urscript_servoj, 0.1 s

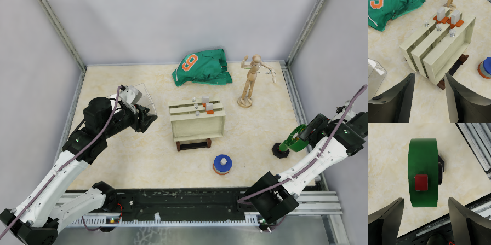R joints -56 60 66 -65 -25 -10, 178 -447 215, 60 -15 -79, -55 -80 -26, 60. L joints -30 50 55 -20 15 0, 250 112 300, 67 -69 -27, -70 -71 8, 39. Camera -165 -23 952, 50 2 -87, 0 -100 -3
servoj([-0.9821, 1.0461, 1.1526, -1.1366, -0.4358, -0.1697]) # right
rq_move(76) # right
servoj([-0.5275, 0.8733, 0.9591, -0.3569, 0.2660, -0.0023]) # left
rq_move(137) # left

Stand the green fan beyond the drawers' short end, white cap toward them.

servoj([-0.9508, 1.0568, 1.1252, -1.1020, -0.4189, -0.1541]) # right
rq_move(74) # right
rq_move(134) # left
